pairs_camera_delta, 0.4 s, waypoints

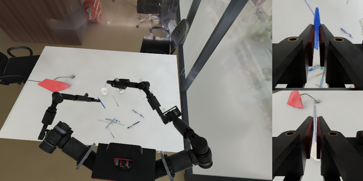R -256 -78 1326, -82 -12 56, 48 -67 57, 5. L -351 97 1333, 72 17 68, 70 -12 -71, 6. Camera 1367, 2 -48 -88

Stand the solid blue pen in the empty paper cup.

R: position x=+0 y=+0 z=+0 grip=-5 | L: position x=-30 y=-107 z=+7 rotation rx=+25.8 ry=+0.9 rz=+7.5 grip=-5
